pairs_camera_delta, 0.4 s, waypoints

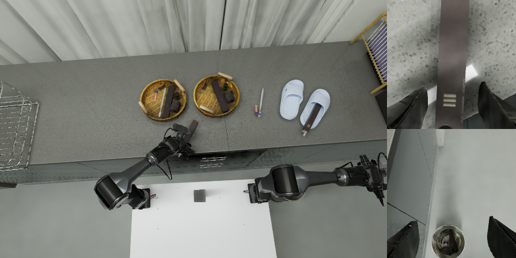R 695 180 807, 69 14 71, 15 93 -33, 60. L -51 77 1013, 18 3 98, 90 40 -18, 43. Camera 1017, -3 -33 -94

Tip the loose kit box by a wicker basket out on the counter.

R: grip=-1 | L: position x=+5 y=-5 z=+21 rotation rx=+0.5 ry=+0.6 rz=+0.3 grip=+1
